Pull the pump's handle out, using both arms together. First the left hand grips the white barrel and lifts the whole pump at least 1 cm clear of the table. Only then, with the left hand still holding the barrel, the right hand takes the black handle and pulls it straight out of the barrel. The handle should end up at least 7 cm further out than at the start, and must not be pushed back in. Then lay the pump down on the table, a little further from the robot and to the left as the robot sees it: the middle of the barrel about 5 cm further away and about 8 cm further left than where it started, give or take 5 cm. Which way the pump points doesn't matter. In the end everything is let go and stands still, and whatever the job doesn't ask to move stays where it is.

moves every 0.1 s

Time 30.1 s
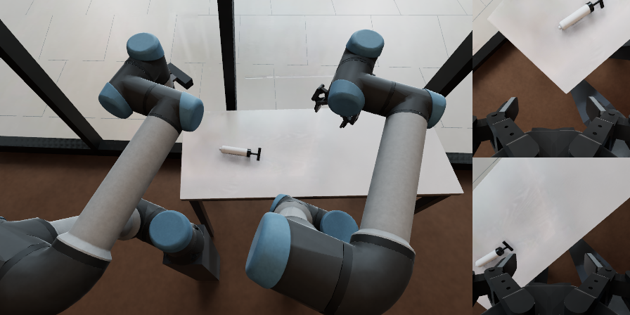C562 R570676377501600504574502433085 L443675378499600502573502432085

R499502502500501500500
R497509507500504502500
R493519514501507503500
R488530521501511506500
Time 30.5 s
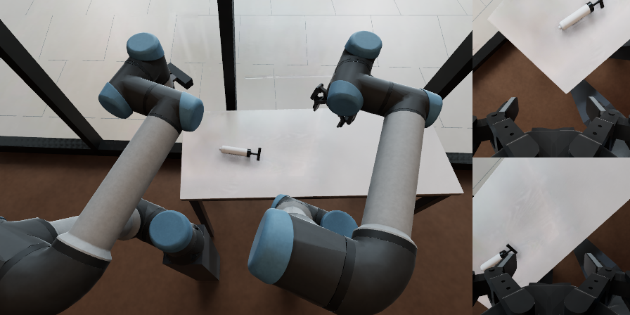C562 R568679380499600505570505429085 L443675378499600502573502432085

R482539525501515507500
R477547528500519509500
R471553527499521510500
R466558525498522511500
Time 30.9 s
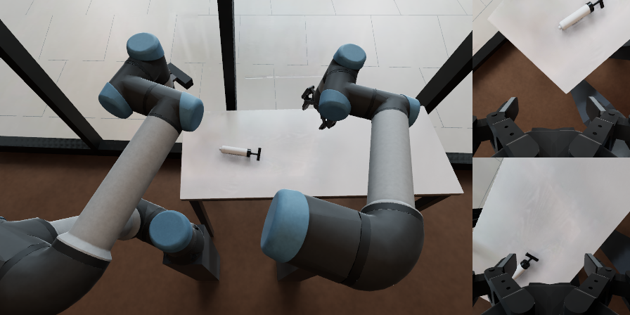C562 R560695391489599508550512414085 L443675378499600502573502432085

R462561521497523512500
R459563516496524512500
R457562509495524513500
R455559502494523513500
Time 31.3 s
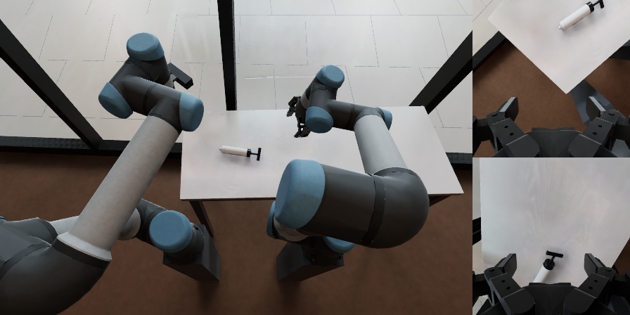C562 R546717397477597509521514403085 L443675378499600502573502432085

R456555497493522512500
R458550492492521511500
R462544488492519510500
R466537486492516510500
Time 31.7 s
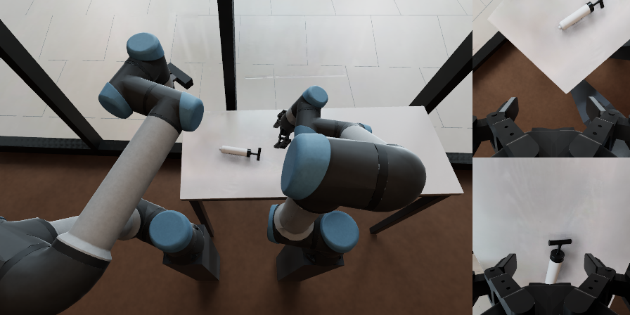C562 R532734396466594509493507400085 L443675378499600502573502432085

R471530486493513508500
R478523488494510506500
R486515490496506503500
R494507494498503502500
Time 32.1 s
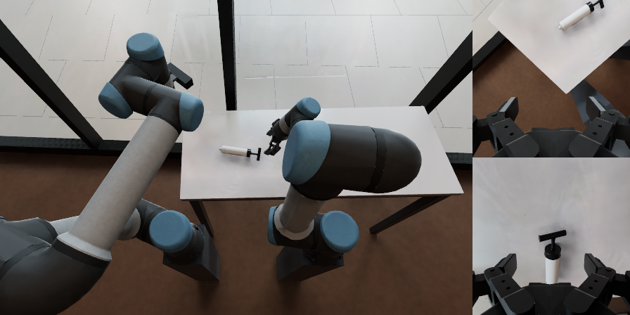C562 R525741393461592508482501402085 L443675378499600502573502432085

R497503496
R499502497
R499502497
R499502497
R499502497
R499501497
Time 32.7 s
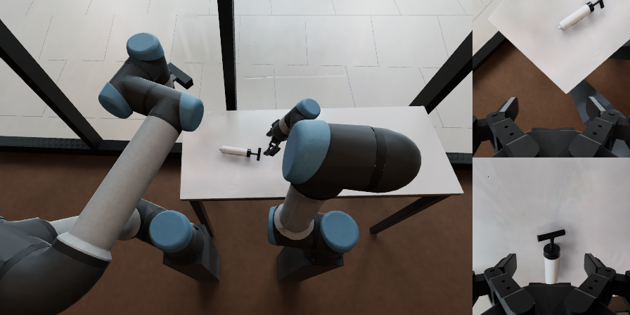C562 R525741393460591508481500402085 L443675378499600502573502432085

R499501498
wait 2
L502503503500501500500
L509511511500505499500
L520524522499511498500
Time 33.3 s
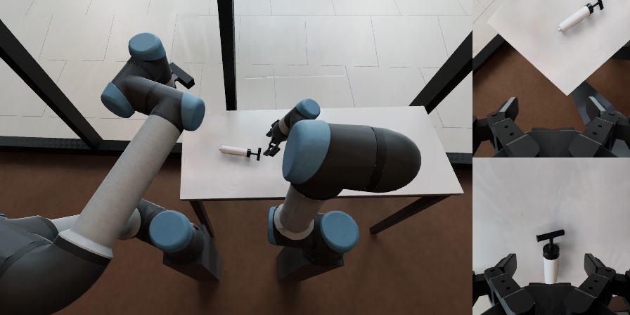C562 R524741392460591508481500402085 L445677381500600503571502429085

L530538532499517497500
L538551538499522496500
L543562540499526495500
L547572538499529495500
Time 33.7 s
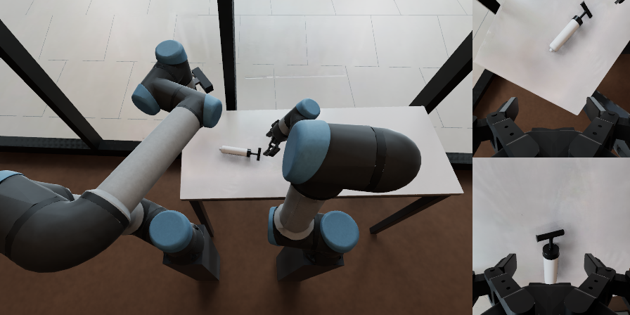C562 R524741392460591508481500402085 L459695395506600501549498413085

L547578532500531495500
L546582525500531494500
L542582517500531494500
L538580509501530494500
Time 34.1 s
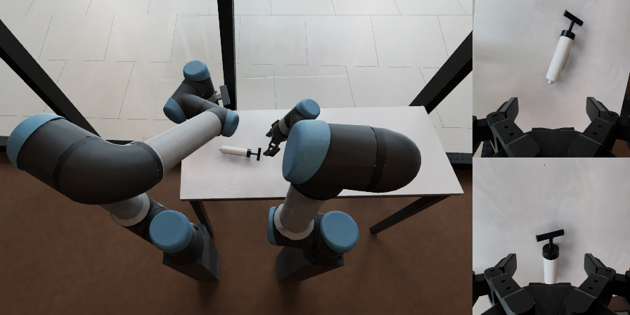C562 R524741392460591508481500402085 L476724404514599498512497401085

L532574501502529495500
L526566496501525495500
L520554493501521496500
L514541492500516496500
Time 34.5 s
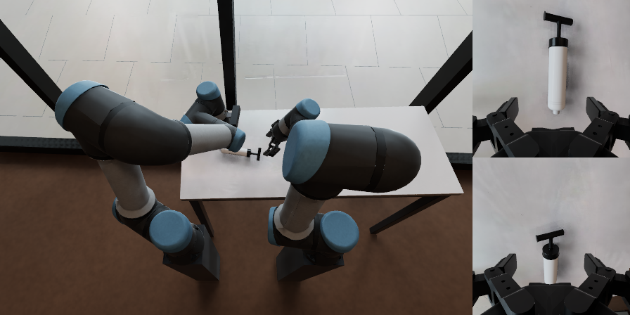C562 R524741392460591508481500402085 L485746403519598496481499402085

L508526493501510498500
L503513495500504499500
L500505497
L499502498
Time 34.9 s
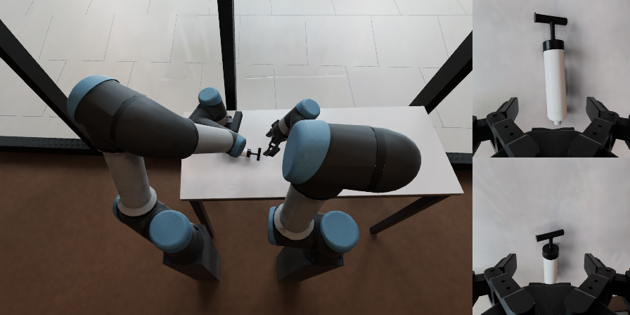C562 R524741392460591508481500402085 L487750402520598495476500403085

L499502498
L499502498
L499502498
L499501499
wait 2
L496504499500499500483
L493508499500499500483
L492512499500498500484
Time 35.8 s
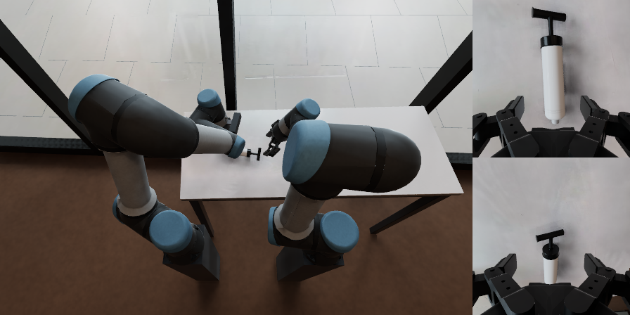C562 R524741392460591508481500402085 L485752401520598495476500403069

L494513499500498500500
L496514499500497500500
L497515500500497500500
L497515500
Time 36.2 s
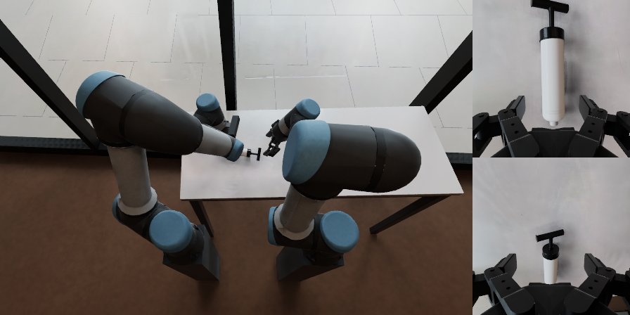C562 R524741392460591508481500402085 L484757401520598496479500402068

L497516500
L498515500
L498515500
L498513500
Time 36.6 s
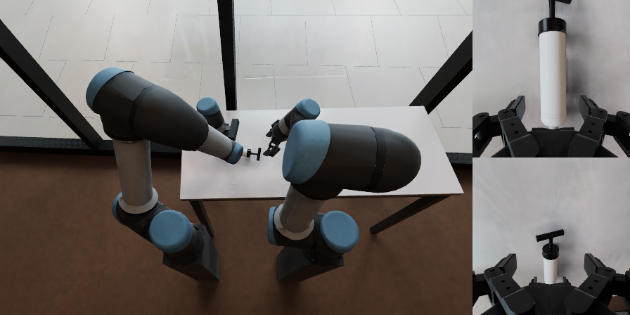C562 R524741392460591508481500402085 L484762401520598496480500402068

L498513500
L499510500
L499508500
L499503500
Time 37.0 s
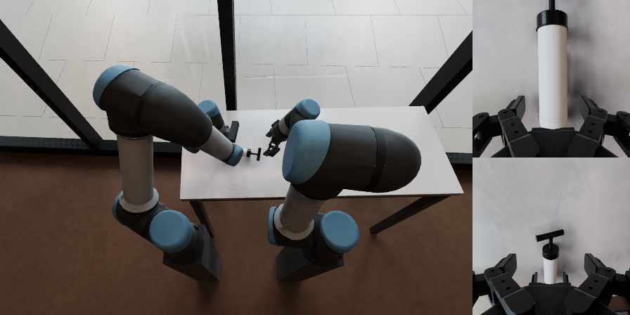C562 R524741392460591508481500402085 L483765401520598496480500402068

hold
L499500500500499500496
L500499500
L500499500500500500460
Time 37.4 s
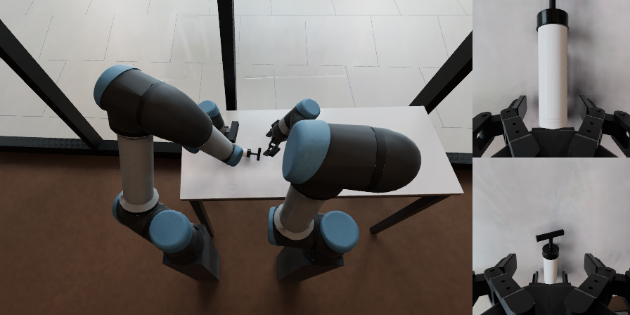C562 R524741392460591508481500402085 L483766401520598496480500402064

L500499500500500500460
L500499500500500500460
L500498501500500500460
L500498501500500500465
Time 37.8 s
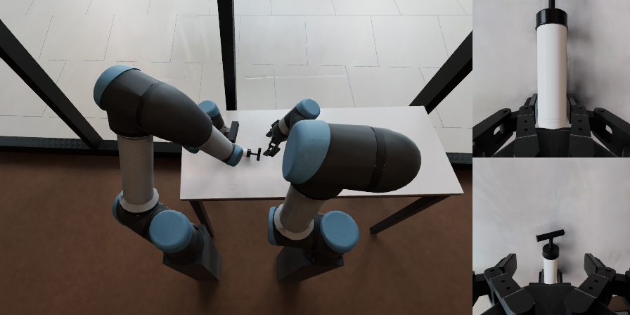C562 R524741392460591508481500402085 L483766401520598495480499402033

L500497501500500500467
L500494501500500500467
L500490501500500500467
L500485501493500501490
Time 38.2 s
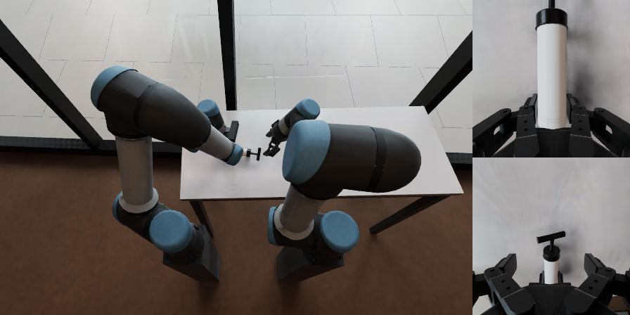C562 R524741392460591508481500402085 L483764400520598494480498402033

L501482501486500502490
L501485502487500502490
L501485502487500502490
L500484501485500502490
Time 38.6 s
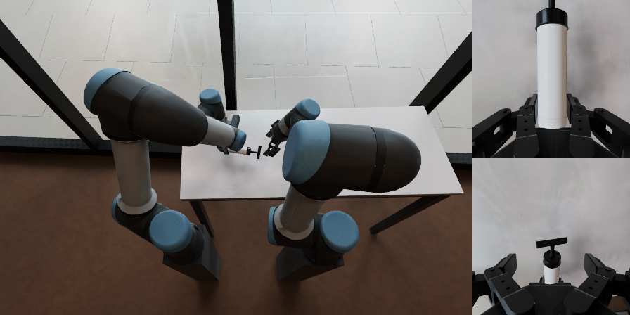C562 R524741392460591508481500402085 L483759400516596477481480404033

L501484502486500502490
L500486501486500502490
L500486501485500503490
L500487501487500502490
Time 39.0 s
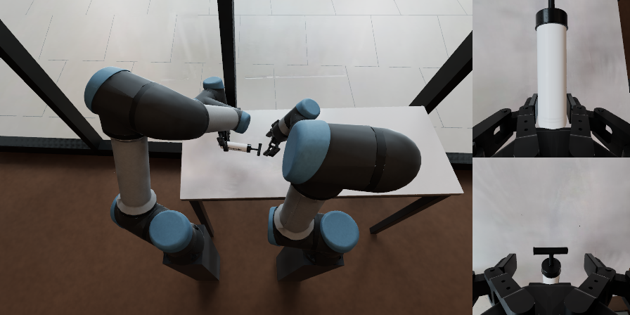C562 R524741392460591508481500402085 L483754400512590458482461410033

L501493502494500501490
L500498501
L500499502
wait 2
R497504501
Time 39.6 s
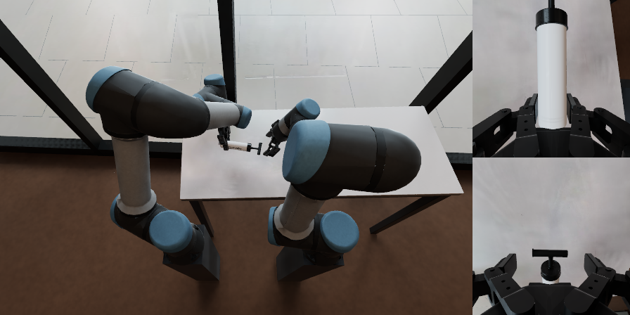C562 R524741392460591508481500402085 L483753400512589456482458411033

R493509502
R490513502
R491514502
R492514501
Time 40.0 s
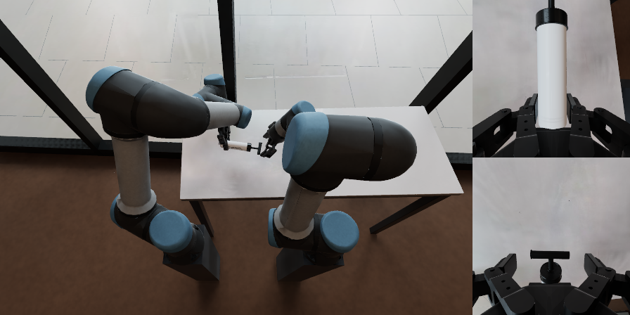C562 R521745393460591508481500402085 L483753400512589456482458411033

R493515501
R493514501
R495513501
R496509501
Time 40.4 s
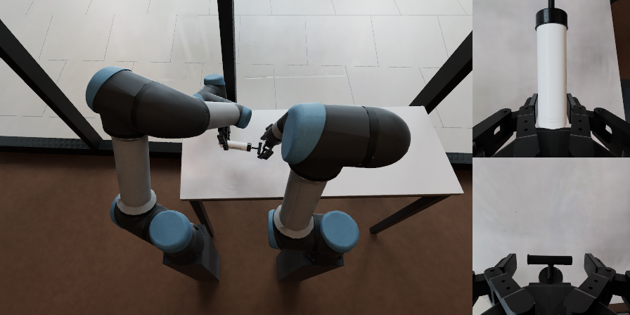C562 R519750394460591508481500402085 L483753400512589456482458411033

R498507500
R499504500
R500502500
hold
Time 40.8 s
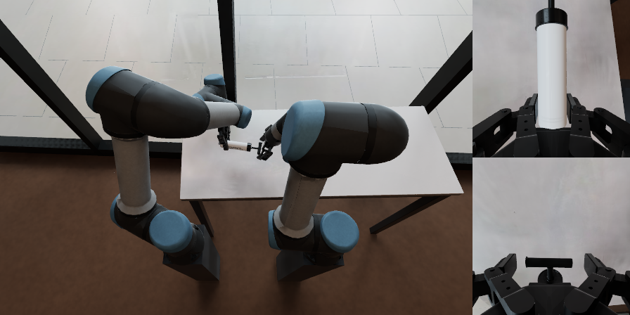C562 R518751393460591508481500402085 L483753400512589456482458411033

hold
R501500501500500499460
R501500501500500499460
R501500501500500500460
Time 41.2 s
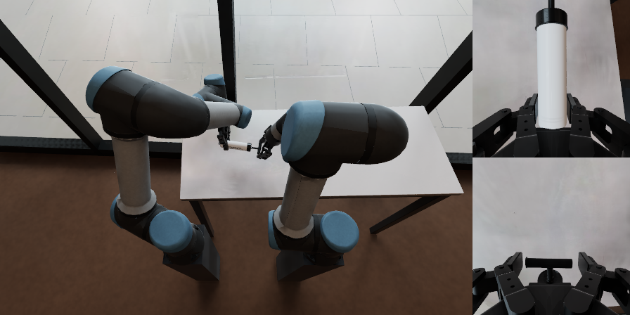C562 R518751393460592508481500402063 L483753400512589456482458411033

R500499501500500500460
R500499501500500500460
R500499500500500500460
R503500500500500500460
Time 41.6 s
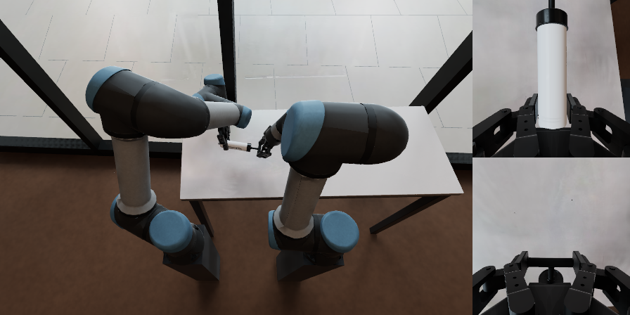C562 R518751393460592507481500402056 L483753400512589456482458411033

R506499499
R511499499
R514499498
R515500498
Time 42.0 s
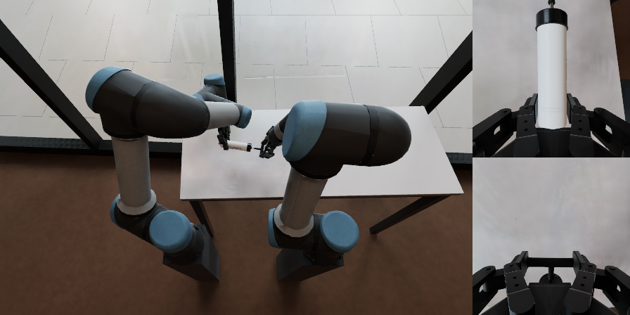C562 R522751393460592507481500402056 L483753400512589456482458411033

R516500498
R516499498
R516499497
R516499497
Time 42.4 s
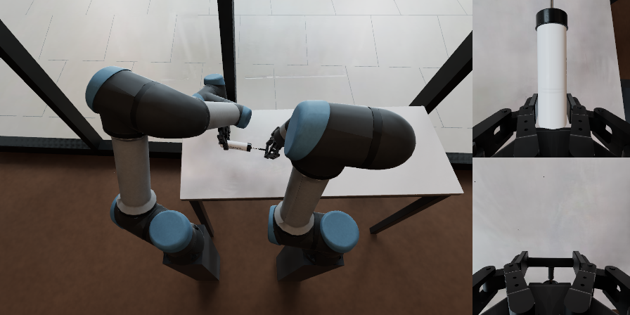C562 R527751392460592507481500402056 L483753400512589456482458411033

R516499497
R515499498
R515500498
R515500498
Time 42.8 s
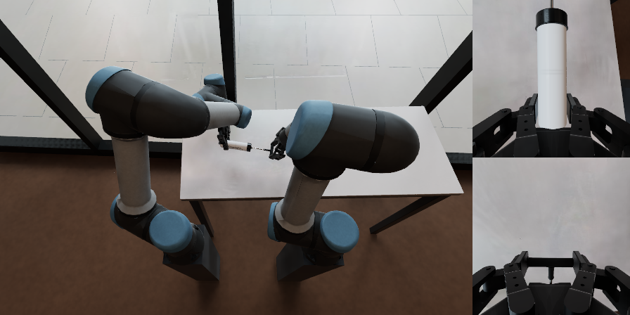C562 R532751391460592507481500402056 L483753400512589456482458411033

R516499497
R516499497
R516499497
R514500498
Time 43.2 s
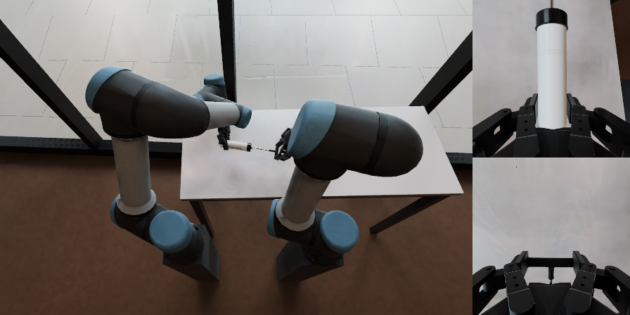C562 R537751390460591507481500402056 L483753400512589456482458411033

R512499498
R509500499
R507499499
R504500500
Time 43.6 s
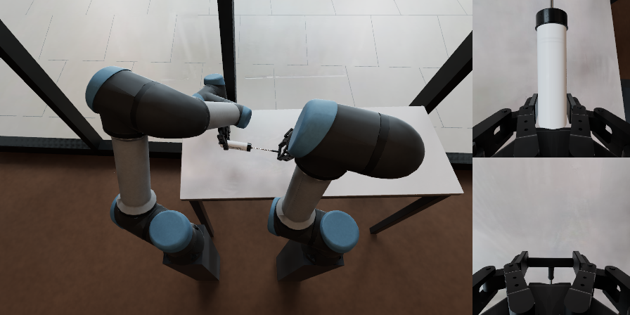C562 R540750389460591507481500402056 L483753400512589456482458411033

R503500500
R502500500500500500530
R502500500500500500530
R502499500500500500530
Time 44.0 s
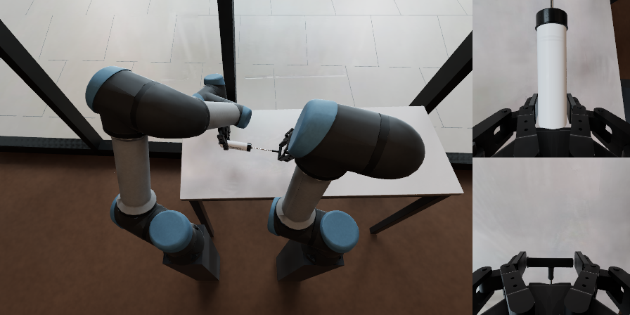C562 R540750389460591507482500402067 L483753400512589456482458411033

R502498500500500500524
R504492500500500500512
R506488500
R508484501
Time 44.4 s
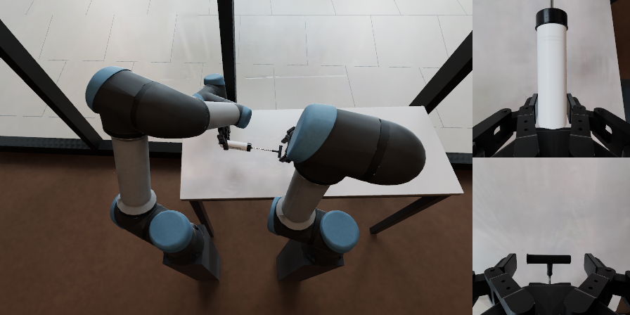C562 R541748388460591507482499402085 L483753400512589456482458411033

R509484501
R509483501
R509483501
R509483501
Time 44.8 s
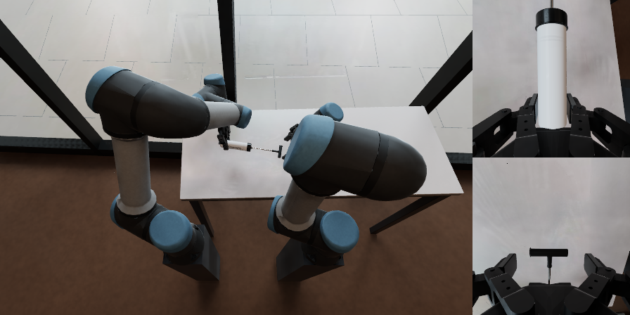C562 R544742388460591507482499402085 L483753400512589456482458411033

R509484501
R507488501
R505494501
R503498502
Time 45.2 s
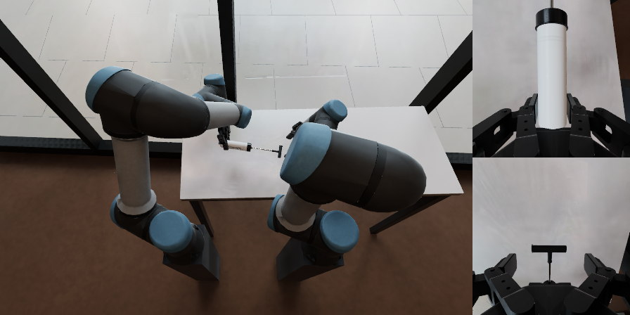C562 R545739388460591507482499402085 L483753400512589456482458411033

R502499502
R502499502
R502499501
R502499501
R501499501
hold
R502499501
R502499501
R502499501
R501499501
R501499501
hold
L496501503503500500490
L491502506506500499490
L487502508509500498490
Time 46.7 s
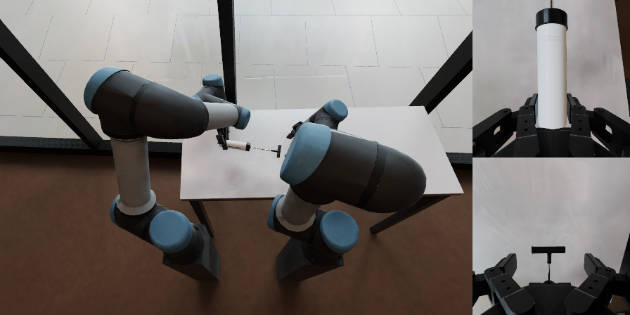C562 R545739388460591507482499402085 L481753401513591460481462409033

L486501509509499498490
L487501509509499498490
L486502509509500499490
L486502509510500499490
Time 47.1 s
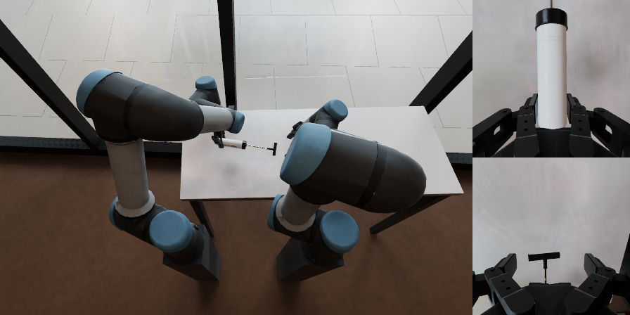C562 R545739388460591507482500402085 L477754405515594470481473406033

L486502509510500499490
L486502509510499498490
L486502509509500498490
L486503509509500498490
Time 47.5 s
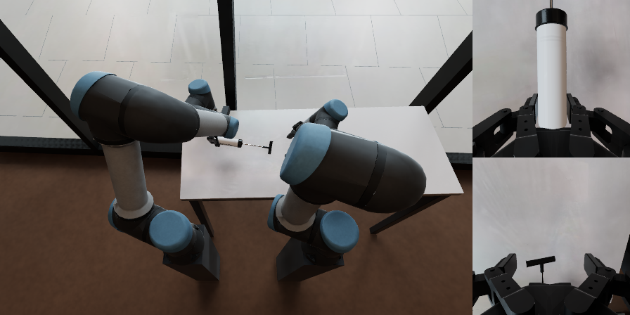C562 R546739388460591507482500402085 L473756408517597481480485403033

L486503509509500498490
L486504508510499498490
L486505508510499499490
L487506507507500499490
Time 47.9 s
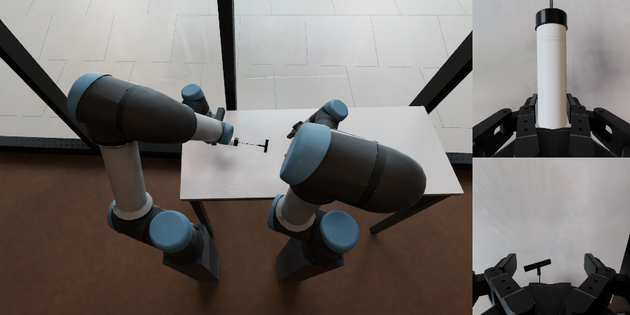C562 R546739388460591507482500402085 L469757411520598492480496402033

L487507507505500499490
L488509506
L489511506
L491512504
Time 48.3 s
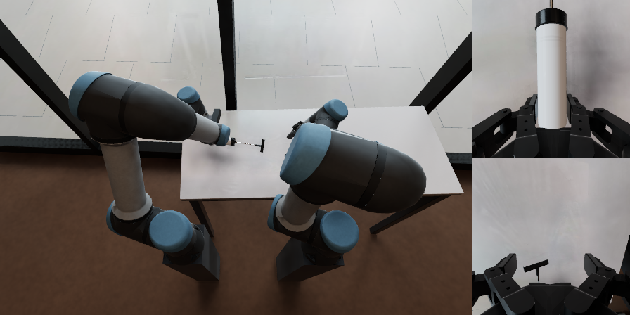C562 R546739388460591507482500402085 L465760413521598495480500402033

L493511504
L496509503
L497508503
L498506502
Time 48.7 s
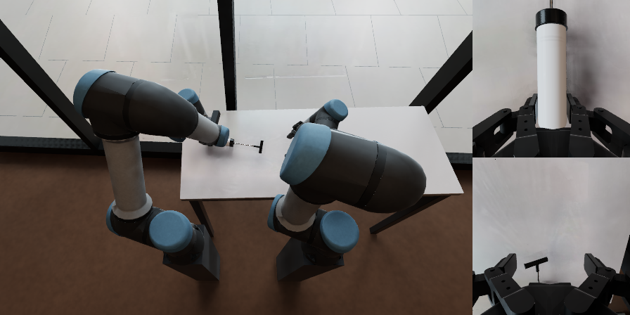C562 R546739388460591507482500402085 L464764413521598495480499402033

L498505502
L498503501
L498503501
L498502501
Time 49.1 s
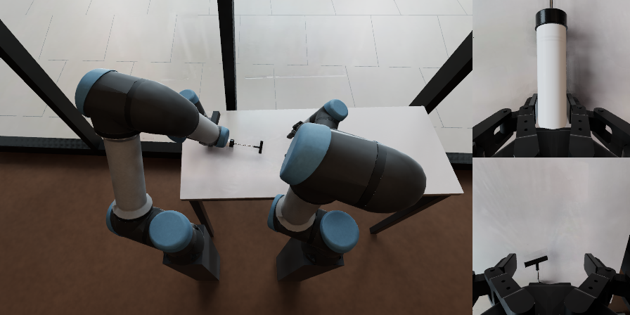C562 R546739388460591507482500402085 L464765414521598495480500402033

L498502501
L498500501500500500540
L499500501500500500540
L499499501500500500540
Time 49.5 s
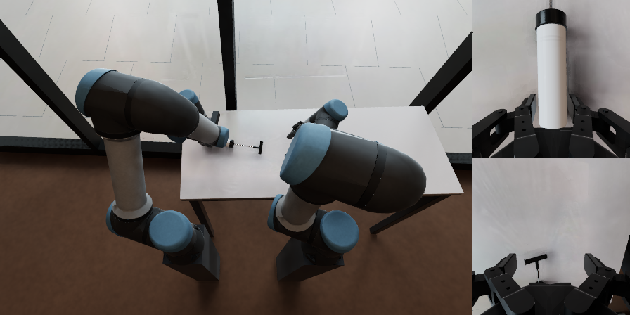C562 R546739388460591507482500402085 L464765414521598495480499402046

L500498501500500500540
L500494501500500500533
L500489501500500500521
L500484501501500500510
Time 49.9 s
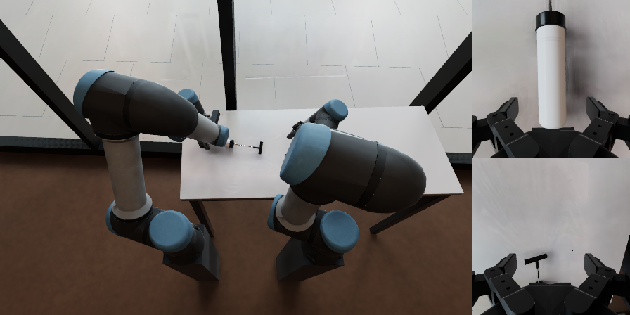C562 R546739388460591507482500402085 L464763413520598495480499402085

L500482501
L500481502
L500481501
L500481501
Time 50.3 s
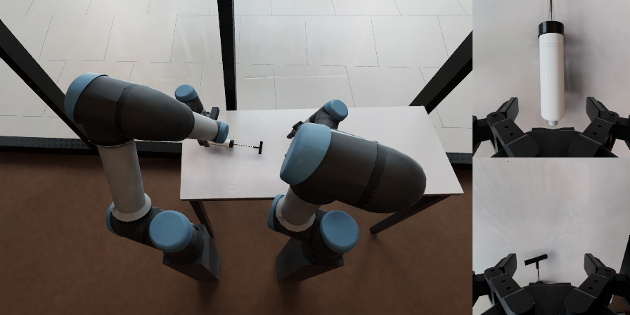C562 R546739388460591507482500402085 L464757414520598495480499402085

L500481501
L500481502
L500481502
L500486501
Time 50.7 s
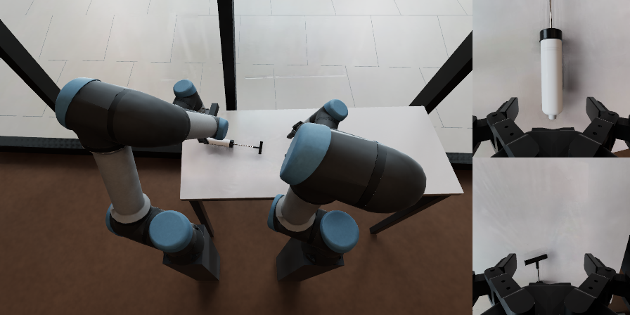C562 R546739388460591507482500402085 L464751414520598495480499402085

L500492501
L500496501
L500497501
L500497501
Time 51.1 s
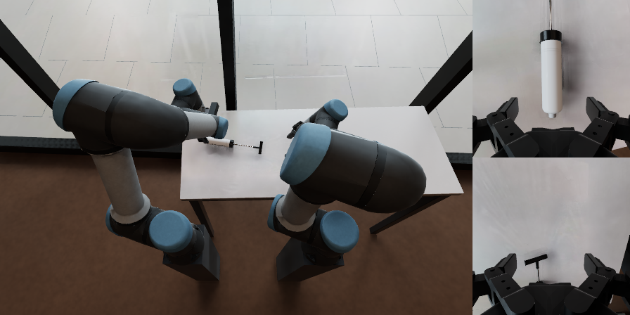C562 R546739388460591507482500402085 L464750414520598495480499402085

L500498501
L500498501
hold
hold
